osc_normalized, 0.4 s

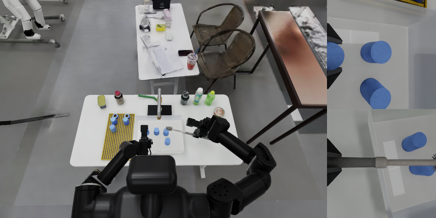R 439 -265 116, 6 28 -96, 98 -19 0, 15. L 424 71 42, 50 -1 -87, 0 -100 1, 37. Camera -7 -29 1252, 49 -1 -87, -1 -100 1

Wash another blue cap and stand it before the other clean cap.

[0.000, 0.000, 0.000, 0.000, 0.000, 0.000, 1.00, -0.013, -0.003, 0.033, -0.008, 0.008, -0.004, 0.60]
